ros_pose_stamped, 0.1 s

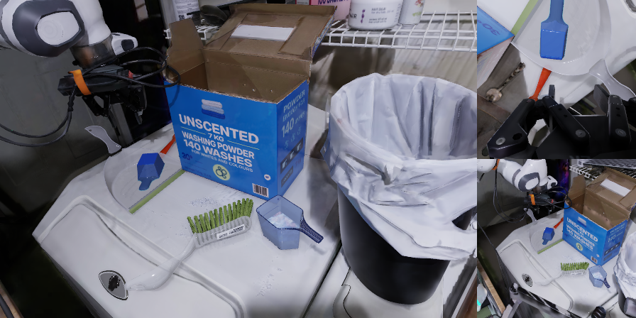R 510 140 139, 14 11 -98, -71 70 -2, 62. Camera 195 -501 443, 62 54 -57, 61 -79 -8
pose: {position: {x: 0.5100, y: 0.1396, z: 0.1395}, orientation: {x: -0.384, y: 0.919, z: 0.025, w: 0.085}}
gripper: {position: 0.0619}

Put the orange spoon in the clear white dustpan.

pose: {position: {x: 0.5578, y: 0.1468, z: 0.1218}, orientation: {x: -0.302, y: 0.953, z: 0.003, w: 0.003}}
gripper: {position: 0.0569}
